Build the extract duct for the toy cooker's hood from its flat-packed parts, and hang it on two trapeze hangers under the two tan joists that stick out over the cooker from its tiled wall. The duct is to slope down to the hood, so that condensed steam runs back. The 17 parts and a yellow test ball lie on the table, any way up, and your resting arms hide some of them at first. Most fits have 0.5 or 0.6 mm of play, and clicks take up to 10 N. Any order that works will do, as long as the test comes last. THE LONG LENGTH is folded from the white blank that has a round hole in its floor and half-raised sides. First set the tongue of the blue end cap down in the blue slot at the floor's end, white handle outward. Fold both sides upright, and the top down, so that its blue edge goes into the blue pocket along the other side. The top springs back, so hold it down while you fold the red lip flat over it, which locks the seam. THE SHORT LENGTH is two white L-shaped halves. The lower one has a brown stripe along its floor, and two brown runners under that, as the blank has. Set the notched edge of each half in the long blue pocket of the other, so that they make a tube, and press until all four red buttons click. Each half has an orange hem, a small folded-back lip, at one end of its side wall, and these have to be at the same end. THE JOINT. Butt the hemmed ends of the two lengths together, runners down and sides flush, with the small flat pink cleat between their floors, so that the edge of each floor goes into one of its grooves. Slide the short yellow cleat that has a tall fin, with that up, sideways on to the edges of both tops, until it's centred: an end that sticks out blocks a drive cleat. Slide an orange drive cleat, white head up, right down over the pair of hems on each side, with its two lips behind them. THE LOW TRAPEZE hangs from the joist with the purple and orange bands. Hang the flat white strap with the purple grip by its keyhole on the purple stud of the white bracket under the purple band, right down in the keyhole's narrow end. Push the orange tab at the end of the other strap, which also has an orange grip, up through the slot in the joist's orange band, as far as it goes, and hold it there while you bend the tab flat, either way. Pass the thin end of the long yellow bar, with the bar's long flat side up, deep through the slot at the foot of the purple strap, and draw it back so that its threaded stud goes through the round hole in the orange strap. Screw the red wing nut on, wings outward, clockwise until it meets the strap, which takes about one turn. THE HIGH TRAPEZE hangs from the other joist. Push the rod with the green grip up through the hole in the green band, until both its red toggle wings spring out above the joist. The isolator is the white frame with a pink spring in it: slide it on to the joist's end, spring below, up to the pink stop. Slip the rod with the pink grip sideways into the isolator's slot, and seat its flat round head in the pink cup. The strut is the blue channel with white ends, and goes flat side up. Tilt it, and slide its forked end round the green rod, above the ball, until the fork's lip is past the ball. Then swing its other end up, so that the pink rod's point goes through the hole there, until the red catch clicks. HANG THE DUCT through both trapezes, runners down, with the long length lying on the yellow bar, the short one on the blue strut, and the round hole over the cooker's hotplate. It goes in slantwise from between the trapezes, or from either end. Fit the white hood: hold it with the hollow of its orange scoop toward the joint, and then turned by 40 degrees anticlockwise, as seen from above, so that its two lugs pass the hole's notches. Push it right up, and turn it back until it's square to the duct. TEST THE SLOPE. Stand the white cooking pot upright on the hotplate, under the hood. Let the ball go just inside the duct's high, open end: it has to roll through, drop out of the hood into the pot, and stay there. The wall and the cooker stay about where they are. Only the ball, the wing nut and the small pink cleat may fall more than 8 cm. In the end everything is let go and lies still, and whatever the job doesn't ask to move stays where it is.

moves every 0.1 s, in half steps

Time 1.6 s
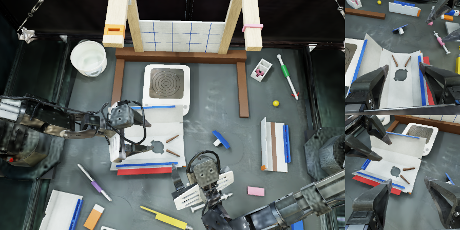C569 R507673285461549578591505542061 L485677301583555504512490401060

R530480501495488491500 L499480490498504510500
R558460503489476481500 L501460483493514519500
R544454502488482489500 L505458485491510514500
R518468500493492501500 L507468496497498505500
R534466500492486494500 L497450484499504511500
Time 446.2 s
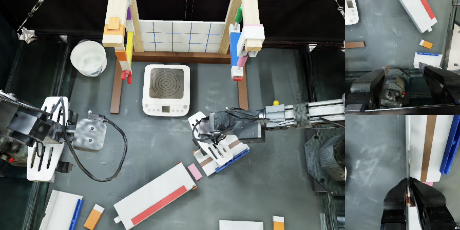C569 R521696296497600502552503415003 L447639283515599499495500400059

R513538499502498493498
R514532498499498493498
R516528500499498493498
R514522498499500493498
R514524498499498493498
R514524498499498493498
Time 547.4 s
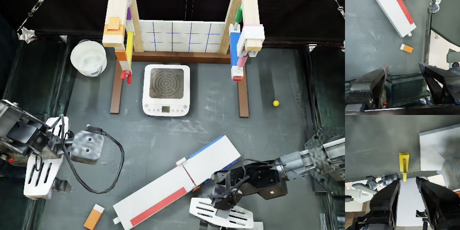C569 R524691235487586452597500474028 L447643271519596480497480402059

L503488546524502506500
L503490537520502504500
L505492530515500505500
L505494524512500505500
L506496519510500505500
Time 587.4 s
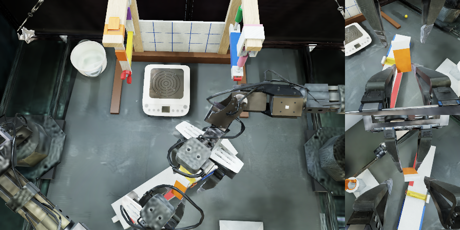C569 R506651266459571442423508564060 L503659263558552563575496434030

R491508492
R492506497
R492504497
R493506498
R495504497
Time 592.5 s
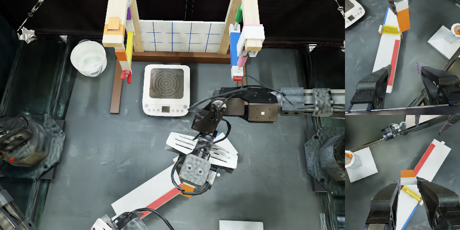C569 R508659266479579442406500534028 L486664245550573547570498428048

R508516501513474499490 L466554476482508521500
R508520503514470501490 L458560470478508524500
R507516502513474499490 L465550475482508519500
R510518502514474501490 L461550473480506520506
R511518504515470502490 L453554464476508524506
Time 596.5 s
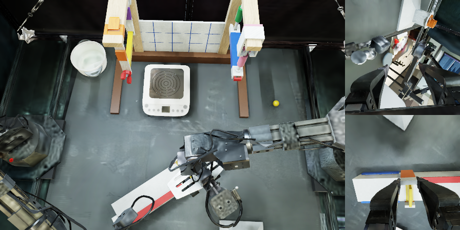C569 R517679268517596480416504445028 L497676220582554481558422523059

L536542575532462506500
L530544574535462510500
L524546567536466511500
L517544556533472514500
L510538542526480512500
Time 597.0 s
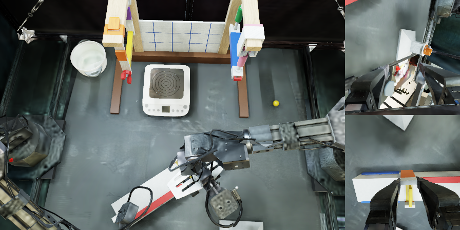C569 R517679268517596480416504445028 L502681231580559510557420517059

L506532534523484512500
L506534532525484513500
L505532530523486514500
L504530526518488511500
L503530521518490511500
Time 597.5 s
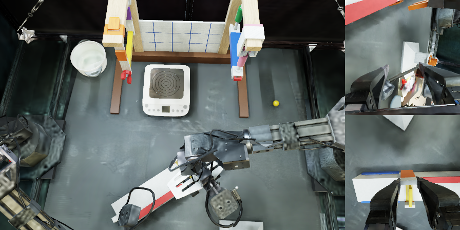C569 R517679268517596480416504445028 L504684236574562527562422510059

L504528520519492513500
L501530520520492514500
L503528521519492513500
L500526518515492511500
L500520516509494508500
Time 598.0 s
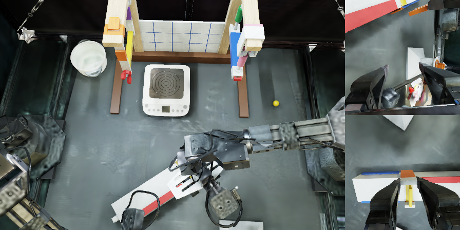C569 R517679268517596480416504445028 L505687238568564537567426504059

L498518513507496505500
L498516513505498503500
L498514510
L498516510505498503500
L498514510
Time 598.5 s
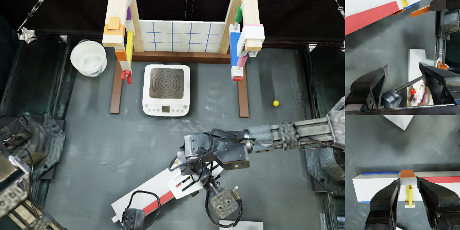C569 R517679268517596480416504445028 L504688239567564538568427503059

L498508507
L500504503
L498504501
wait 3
R496502501
R493504504501502502490
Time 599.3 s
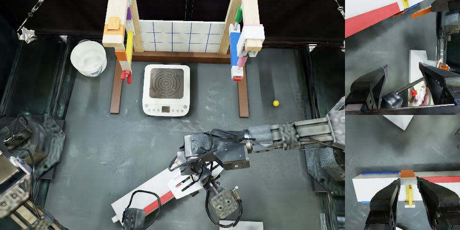C569 R517679268517596480416503445028 L504689239566564539568427503059

R491506505
R491510508500502503490
R491514508
R491514508
R492516507500500500490
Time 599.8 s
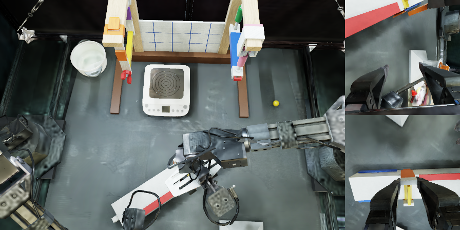C569 R515680269515597480416502446028 L504689239566564539568427503059

R491514505
R494512502
R497510505
R498506504
R497506503
R498506501
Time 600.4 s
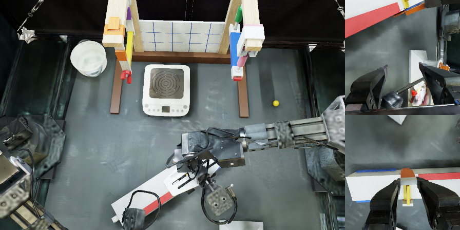C569 R515681269515597480416501446028 L504689239566564539568427503059

R498504501
R500504503
R501504502
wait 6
R498502501
hold
R498504504
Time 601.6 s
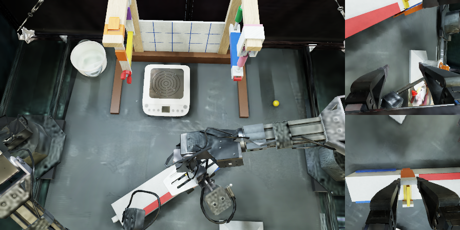C569 R514682270515597480416502446028 L504689239566564539568427503059

R497502505
R497502505
R497500503
R494498502
R497498503
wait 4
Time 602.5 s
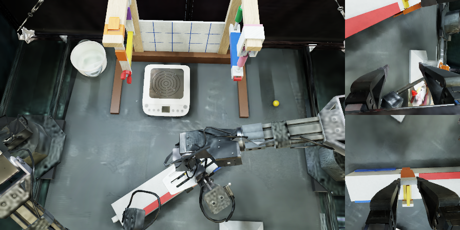C569 R514682270515597480416502446028 L504689239566564539568427503059

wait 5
R500502500
R498504501
R498506501
R501510502
R500510500
R501512502
R504514499
R504514502
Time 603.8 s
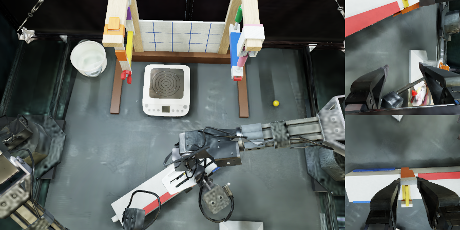C569 R513683270514597480416501446028 L504689239566564539568427503059

R506516500
R507516499
R507516499
R508518501
R508516501
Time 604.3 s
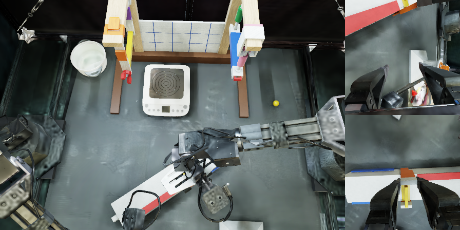C569 R513684270513597480416500446028 L504689239566564539568427503059

R510514499
R508514501
R510514499
R510514499
R508514501
R507512499
R508514501
R508512501
R508510501
R508510501
R507506499
R508506501
R510506502
R511506501
R510506502
R510506499
R510508502
R510506502
R510506502
R510504499
R510506499
R510506499
R510504502
R510506502
R510506502
R508506501
R510506502
R508506501
R508504501
R510504502
R511504501
R510504502
R510502502
R510502502
R513502502
R513502502
R513500502
R510500502
R506496498
R503494497
R503494497
R503494497
R503494497
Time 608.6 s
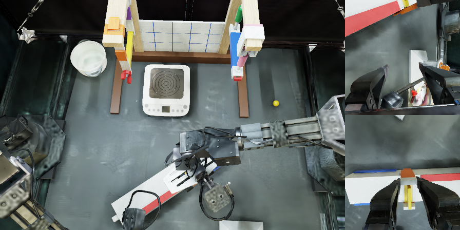C569 R514685271515597480416502446028 L504689239566564539568427503059

R500494497
R502496499
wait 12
R499500498
R496500498
R494500500
R494500500
R494500500
R494500500
R494502500
R494502500
R494500500
